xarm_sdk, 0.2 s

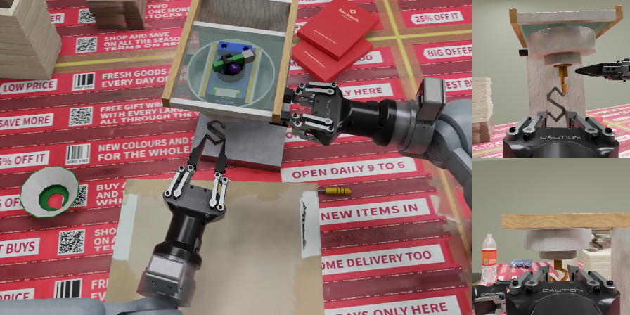R 568 -56 243, 26 96 6, 97 -26 0, 30. L 548 11 177, 93 -36 8, -35 -93 -7, 28. Camera 126 24 840, 51 -6 -86, -11 -99 0
right.set_servo_cartesian([567.9, -55.8, 243.1, -0.4, -86.7, -104.7])
right.set_gripper_position(254)
left.set_servo_cartesian([548.2, 11.4, 177.2, -40.6, -83.6, -160.3])
left.set_gripper_position(239)

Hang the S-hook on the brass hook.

right.set_servo_cartesian([567.9, -55.8, 243.4, 0.3, -86.6, -105.3])
left.set_servo_cartesian([568.1, 7.6, 188.8, -3.6, -76.6, -194.0])
left.set_gripper_position(106)
